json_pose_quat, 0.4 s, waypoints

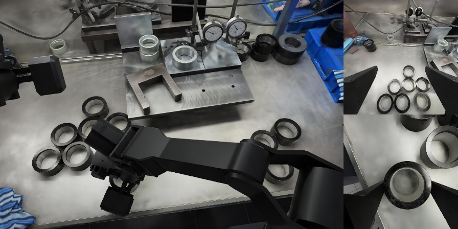R 209 88 40, 13 31 -94, 92 -39 0, 71. L 351 238 289, 78 2 -62, 4 -100 1, 86. Camera 10 -11 628, 54 -6 -84, -12 -99 -1
{"right": {"position": [0.209, 0.088, 0.040], "rotation": [0.097, -0.821, -0.544, -0.142], "gripper": 0.071}, "left": {"position": [0.351, 0.238, 0.289], "rotation": [0.004, -0.900, -0.021, -0.436], "gripper": 0.086}}

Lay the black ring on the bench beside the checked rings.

{"right": {"position": [0.208, 0.086, 0.026], "rotation": [0.097, -0.819, -0.548, -0.137], "gripper": 0.086}, "left": {"position": [0.351, 0.238, 0.290]}}
